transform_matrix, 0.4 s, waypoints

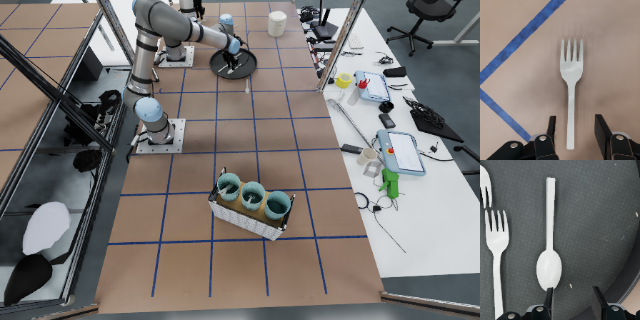R 414 170 63, 6 -3 -100, 70 -71 7, 40. L 150 854 50, 0 0 -100, 74 -67 0, 40. Camera 427 -1104 1022, 2 48 -88, 100 -4 0
right matrix: 0.712 0.699 0.064 0.414 0.702 -0.712 -0.034 0.170 0.022 0.070 -0.997 0.063; gripper: 0.040
left matrix: 0.675 0.738 0.004 0.150 0.738 -0.675 0.004 0.854 0.006 0.000 -1.000 0.050; gripper: 0.040

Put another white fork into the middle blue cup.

right matrix: 0.736 0.677 -0.003 0.340 0.677 -0.736 -0.003 0.218 -0.004 0.000 -1.000 0.051
left matrix: 0.672 0.740 0.004 0.149 0.740 -0.672 0.004 0.855 0.006 0.000 -1.000 0.050
